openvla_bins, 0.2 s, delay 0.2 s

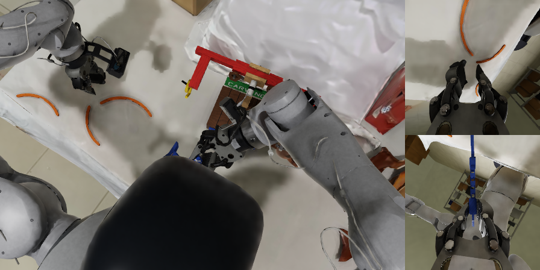R -15 54 1008, -75 40 53, 62 71 35, 16. L -283 -124 1204, 16 47 87, -18 88 -44, 20. Camera 1221, 0 -23 -97

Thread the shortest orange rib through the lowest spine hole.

128 128 128 128 128 128 0 107 109 136 145 121 139 40
